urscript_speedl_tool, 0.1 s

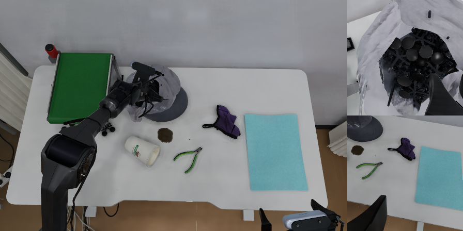R 281 761 48, -9 66 75, 98 -5 17, 125. L -95 918 455, 21 88 44, 92 -3 -38, 27. Camera 1116, -1 93 37, 100 1 0

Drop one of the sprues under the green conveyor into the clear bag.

speedl(in_tool([0.000, 0.000, 0.000, 0.00, 0.00, 0.00]), a=5) # right
rq_move(0) # right
speedl(in_tool([0.002, 0.003, 0.002, 0.00, 0.00, 0.00]), a=5) # left
rq_move(198) # left
